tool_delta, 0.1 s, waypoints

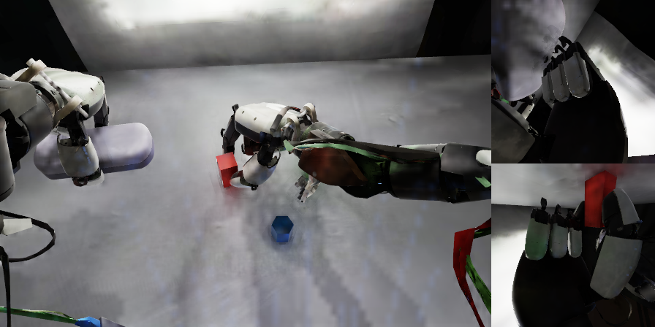R -47 450 302, -67 71 -20, 31 2 -95, 28, tips 18 95 80, 18 41 86, 22 76 16, 40 75 8, 57 72 -1. L -241 365 276, 37 93 3, -11 1 99, 65, tips 31 -114 76, 33 -21 79, 18 -74 12, 32 -73 -2, 46 -74 -15. Camera 483, -4 82 57, 100 5 0

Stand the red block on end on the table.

R501502502500500500524t499507501i499493502 L500501500500500500457t500499500i500501500
